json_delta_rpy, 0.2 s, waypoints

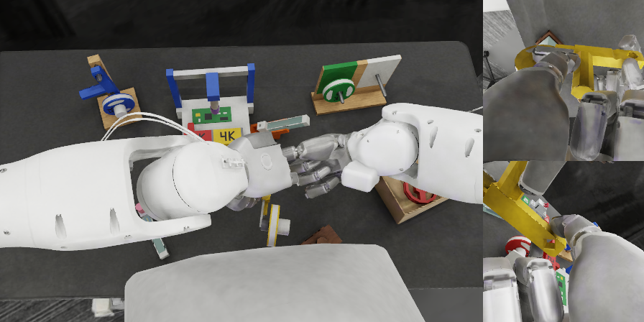R 411 -21 187, -27 96 3, -8 -6 100, 18, tips -38 -80 197, -36 -106 195, -16 -72 106, 1 -77 95, 21 -84 84. L 355 -15 215, 15 0 -99, 59 -81 9, 18, tips -42 81 195, -41 108 195, -17 71 106, 1 78 96, 18 81 87. Camera 158 26 840, 37 0 -93, -1 -100 0

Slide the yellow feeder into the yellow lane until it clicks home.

{"right": {"position": {"x": -0.3, "y": 0.0, "z": -0.1}, "rotation": {"roll": 0.0, "pitch": 0.0, "yaw": 0.1}, "grip": 0.36, "thumb": {"thumb_x": -0.6, "thumb_y": 1.2, "thumb_z": 0.6}, "index": {"index_x": 0.0, "index_y": 0.1, "index_z": 0.0}, "little": {"little_x": 0.0, "little_y": -0.1, "little_z": 0.0}}, "left": {"position": {"x": 0.0, "y": 0.0, "z": 0.1}, "grip": 0.07, "thumb": {"thumb_x": 0.0, "thumb_y": -0.1, "thumb_z": 0.0}, "ring": {"ring_x": 0.0, "ring_y": 0.0, "ring_z": 0.1}}}
